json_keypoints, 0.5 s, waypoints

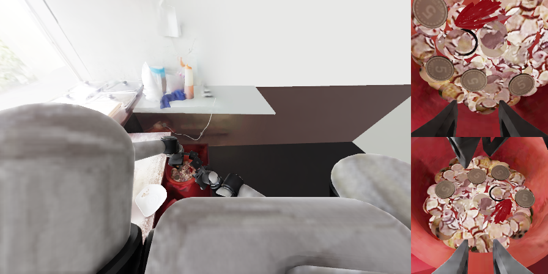R 366 109 -73, 45 64 -62, 82 -57 1, 20. L 429 209 -89, -3 4 -100, -100 0 3, 34. Base. Camera 64 58 513, 70 0 -71, 0 -100 0
{"right": {"points": [311.5, 32.1, 0.9, 349.6, 120.7, -73.2, 382.2, 98.2, -72.8]}, "left": {"points": [433.3, 205.0, 30.9, 402.6, 209.3, -88.1, 456.2, 209.5, -89.8]}, "base": [0.0, 0.0, 0.000]}

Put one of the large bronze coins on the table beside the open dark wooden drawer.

{"right": {"points": [310.1, 29.6, -4.7, 346.7, 116.8, -81.1, 379.6, 94.1, -80.9]}, "left": {"points": [434.0, 205.1, 12.1, 403.4, 209.3, -107.0, 457.5, 209.4, -108.6]}}
